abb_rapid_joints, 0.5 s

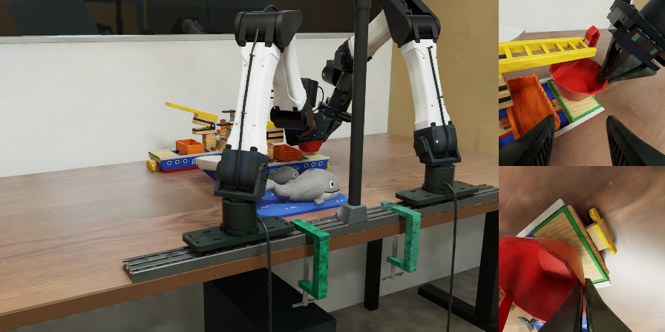R joints -5 110 81 -51 -19 31, 400 -228 98, 19 30 -93, -51 -78 -36, 4. L joints -53 111 50 41 -10 -17, 342 -130 128, 72 -61 -33, -58 -79 21, 45. Camera -784 651 379, 86 -46 -24, -47 -88 0
T_ROB_R: MoveAbsJ [-5.1,110.5,81.5,-50.8,-19.1,30.5], vmax, fine, tool0;
T_ROB_R: g_MoveTo 4.0;
T_ROB_L: MoveAbsJ [-52.7,110.5,50.0,41.2,-10.4,-17.1], vmax, fine, tool0;
T_ROB_L: g_MoveTo 45.0;

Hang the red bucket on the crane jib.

T_ROB_R: MoveAbsJ [-3.0,110.3,80.9,-49.9,-18.7,33.2], vmax, fine, tool0;
T_ROB_R: g_MoveTo 0.0;
T_ROB_L: g_MoveTo 45.3;
